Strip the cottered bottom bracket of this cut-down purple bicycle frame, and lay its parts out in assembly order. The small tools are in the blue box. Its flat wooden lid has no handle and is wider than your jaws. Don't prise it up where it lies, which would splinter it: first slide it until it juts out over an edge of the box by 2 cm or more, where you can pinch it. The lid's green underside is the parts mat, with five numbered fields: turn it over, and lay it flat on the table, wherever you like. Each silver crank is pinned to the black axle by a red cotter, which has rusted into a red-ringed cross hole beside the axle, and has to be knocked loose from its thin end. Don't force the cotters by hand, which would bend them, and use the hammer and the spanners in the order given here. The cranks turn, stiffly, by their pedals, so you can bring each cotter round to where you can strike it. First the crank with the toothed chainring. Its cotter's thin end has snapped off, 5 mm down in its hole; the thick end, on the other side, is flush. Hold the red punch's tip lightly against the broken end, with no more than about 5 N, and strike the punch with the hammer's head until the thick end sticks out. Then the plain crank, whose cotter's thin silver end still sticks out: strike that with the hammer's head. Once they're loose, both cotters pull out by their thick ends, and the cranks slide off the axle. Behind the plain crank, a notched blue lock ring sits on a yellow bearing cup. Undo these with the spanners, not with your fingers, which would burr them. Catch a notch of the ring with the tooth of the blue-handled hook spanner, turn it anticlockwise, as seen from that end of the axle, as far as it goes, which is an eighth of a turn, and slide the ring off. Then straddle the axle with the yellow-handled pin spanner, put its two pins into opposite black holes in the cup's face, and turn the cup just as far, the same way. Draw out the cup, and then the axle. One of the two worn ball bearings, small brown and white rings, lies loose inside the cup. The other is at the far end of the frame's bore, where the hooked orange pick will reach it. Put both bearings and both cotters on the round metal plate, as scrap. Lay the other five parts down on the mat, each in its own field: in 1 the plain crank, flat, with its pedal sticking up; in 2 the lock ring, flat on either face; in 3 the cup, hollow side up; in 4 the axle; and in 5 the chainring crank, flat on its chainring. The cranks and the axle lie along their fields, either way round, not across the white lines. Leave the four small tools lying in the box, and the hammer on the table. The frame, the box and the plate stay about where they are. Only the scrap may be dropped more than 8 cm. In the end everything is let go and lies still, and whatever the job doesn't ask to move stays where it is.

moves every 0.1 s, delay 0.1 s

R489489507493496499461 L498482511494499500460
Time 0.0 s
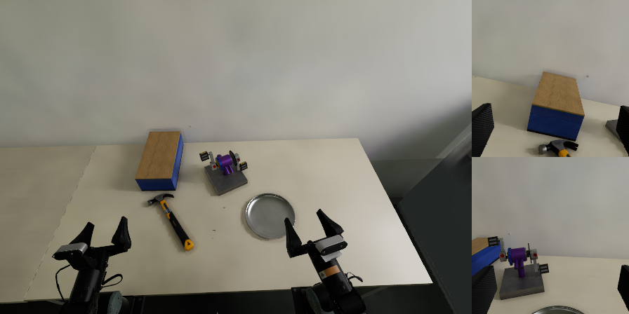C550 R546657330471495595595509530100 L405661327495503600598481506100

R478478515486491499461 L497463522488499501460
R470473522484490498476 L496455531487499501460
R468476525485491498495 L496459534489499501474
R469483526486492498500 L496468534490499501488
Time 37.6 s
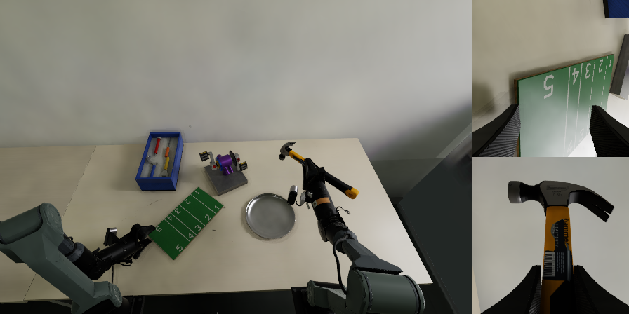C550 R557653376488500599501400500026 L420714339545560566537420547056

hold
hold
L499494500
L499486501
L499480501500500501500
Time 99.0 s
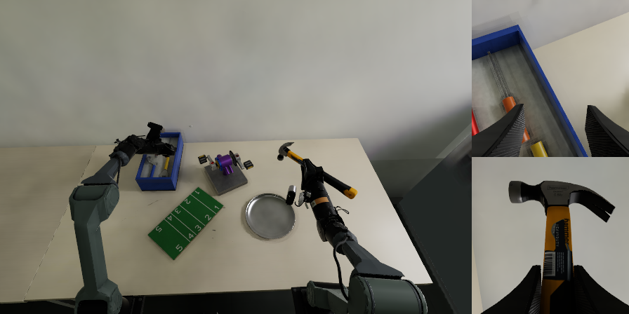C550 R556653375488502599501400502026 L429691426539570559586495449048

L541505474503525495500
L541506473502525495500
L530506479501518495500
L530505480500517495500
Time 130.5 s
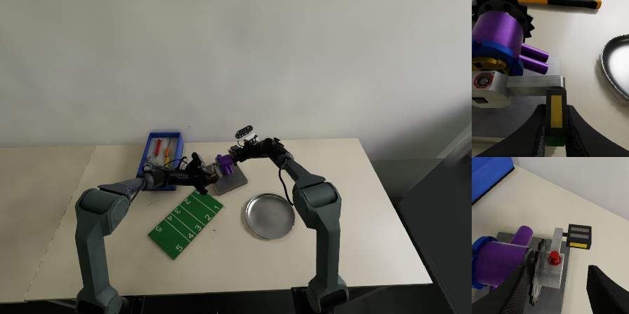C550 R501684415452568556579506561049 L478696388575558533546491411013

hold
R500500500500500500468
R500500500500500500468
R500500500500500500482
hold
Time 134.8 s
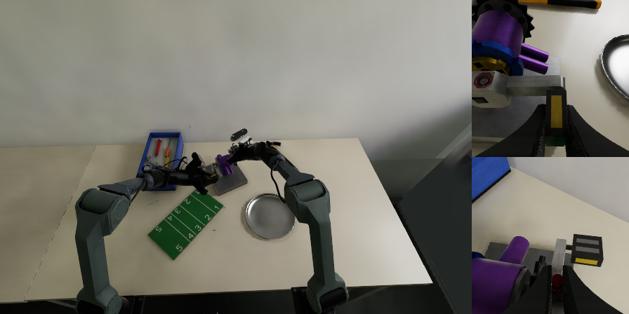C550 R496692421452565558580506560009 L478696388575558533546491411013

R496472506
R497475505503499501493
R498481504503499501493
R499487502
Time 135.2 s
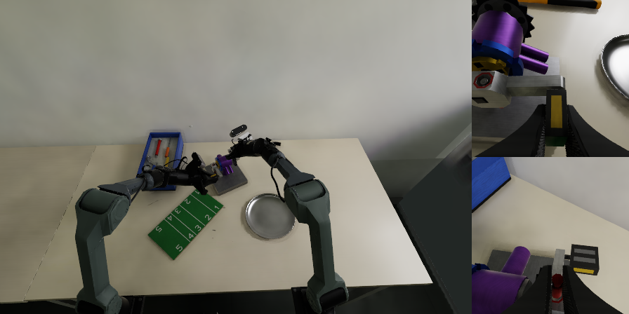C550 R496687422451565559580506560009 L478696388575558533546491411013

R499490501
R499490501
R499490501
R499491500
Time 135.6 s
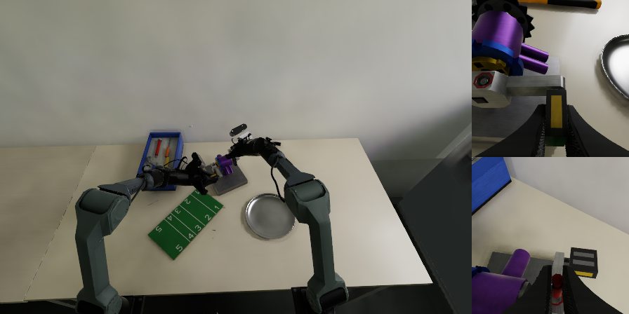C550 R495686423451564559580505560009 L478696388575558533546491411013

R500494499
R500497499
hold
hold
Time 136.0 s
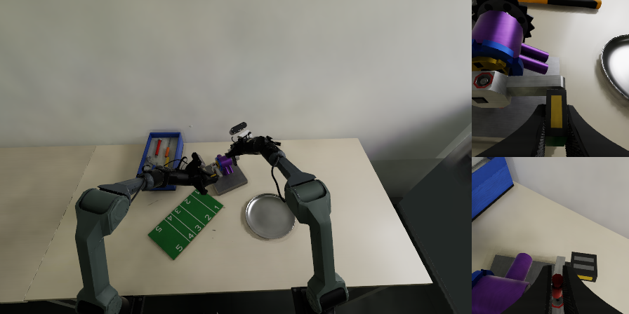C550 R495684422451563559579505560009 L478696388575558533546491411013

hold
R511495490501506499493 L498496502
R520490480503511498493 L496492504
R524489478504513498493 L495489505
R524495475504512497493 L495486506
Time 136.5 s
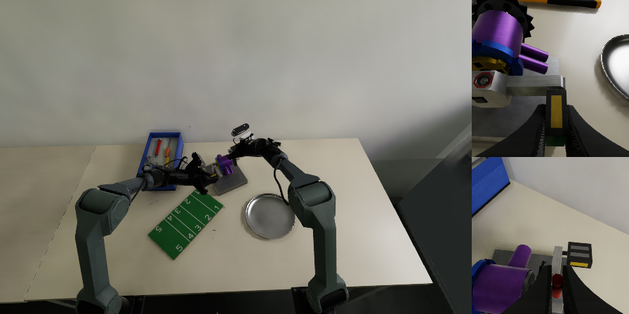C550 R500681417456563564584503554009 L478696387574559532546490411013

R523502470502511497493 L495483506
R522507468501510498493 L495481507
R519512467501508498493 L494478509
R518515466501506499493 L493474512503499498490
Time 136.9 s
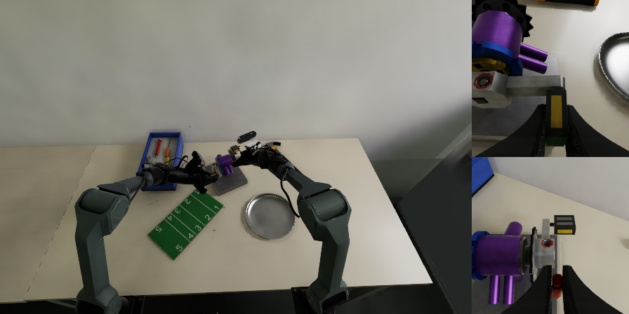C550 R506682408465564568589500546009 L478695387574560530544490411013

R516517467500505499493 L492471514503498498490
R514519467499504499493 L492471515503498498490
R512521466498504499493 L492472516503497498490
R511522467498504500493 L491473517504497498490
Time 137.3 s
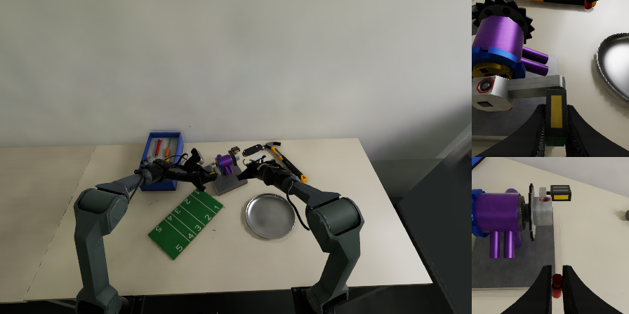C550 R512688395469566569591498542009 L477693388575561527543488410013

R511524467498503500493 L492475517504497497490
R511525467497501499493 L493477516505496497490
R510525468497501499493 L493477516505496497490
R509526468496500500493 L493478516505496497490
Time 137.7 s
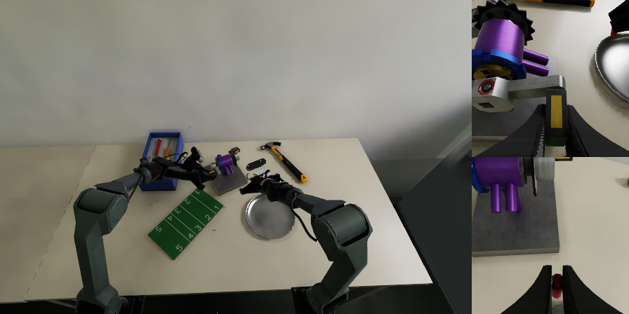C550 R516695383472570566592498540009 L477692388575561526542488410013

R508527468496499500493 L493477516505496497490
R507527468495499500493 L493477516505496497490
R506526469495498499493 L494480515505496498490
R505524471495499499493 L494483513505496499490
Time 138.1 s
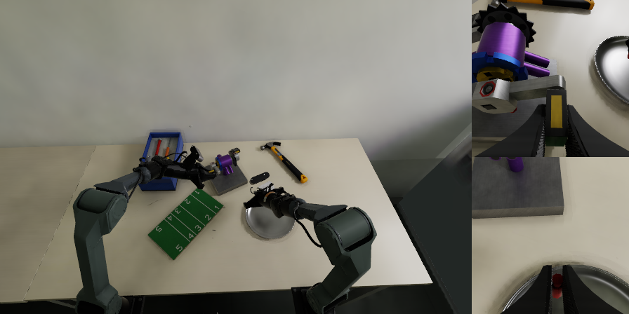C550 R520704372473574562591500540009 L476691389576560526542487410013

R504521475496499500493 L495486511504496499490
R504518479497499500493 L496490508503497499490
R503514484497500501493 L498494505
R501513490 L498497503
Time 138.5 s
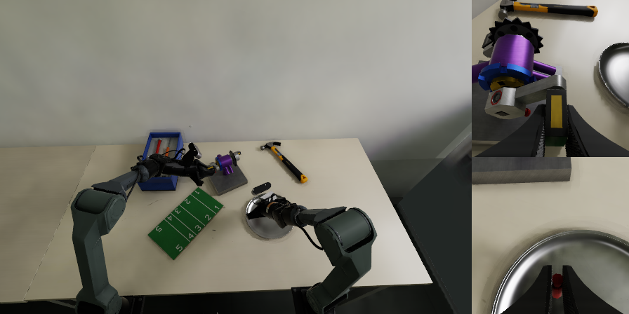C550 R521709365473577558591501541009 L476688391575559529543489410013

R500513494 L499498503
R500514496 L499499502
R500516496
R500516496
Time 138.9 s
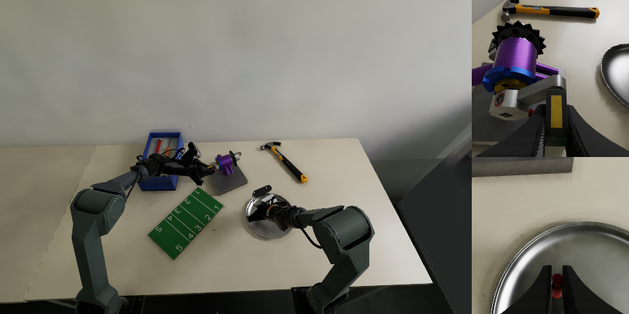C550 R521711365473577558591501541009 L475687391575558530543490410013

R500515497
R501514497
R501511496
R501509496
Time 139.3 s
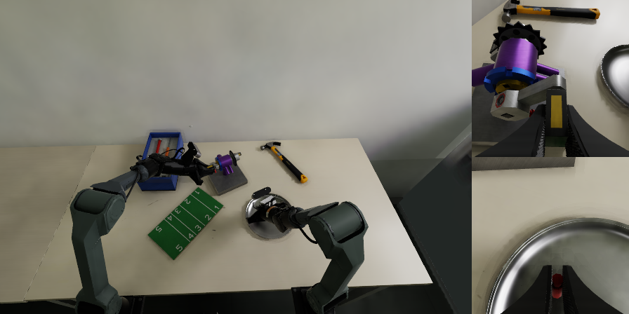C550 R521714365472577558591501542009 L475687392575558530544490411013

R501507496
R501507496
R501506496
R501506496
